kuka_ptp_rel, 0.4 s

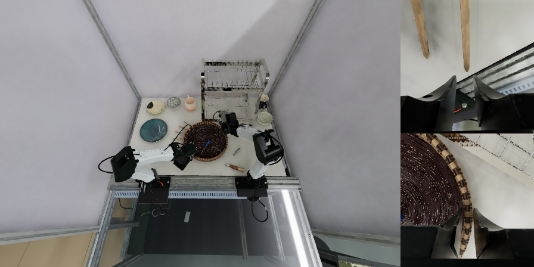R joints 21 98 52 -3 -2 -5, 375 -156 54, 60 28 -75, 45 -89 3, 17. L joints -61 78 42 -49 -4 -22, 92 141 49, 11 -6 -99, -61 -79 -2, 27. Camera -190 -4 979, 50 2 -87, 1 -100 -2

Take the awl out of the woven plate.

R: PTP_REL {A1 -0.28, A2 -1.98, A3 2.58, A4 -7.74, A5 -0.22, A6 -0.26}
R: GRIP(50.4)
L: PTP_REL {A1 0.01, A2 -1.21, A3 9.15, A4 -10.50, A5 -0.09, A6 0.10}
L: GRIP(26.6)
